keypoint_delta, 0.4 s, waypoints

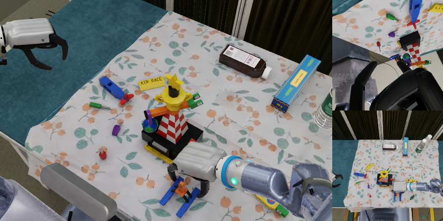R 49 774 318, -29 86 -41, -78 3 62, 61, tips -37 56 130, -37 135 138, -33 84 80, -50 84 71, -68 90 65. L -283 656 609, 55 66 -51, 81 -25 53, 35, tips 46 62 130, 50 119 136, 39 83 80, 54 84 68, 70 91 59. Camera 822, 0 82 57, 100 0 0

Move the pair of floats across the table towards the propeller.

R499523498469500526537496464t500500500i500500500r500500500 L500500500506498504494502496t500500500i500500500m500500500
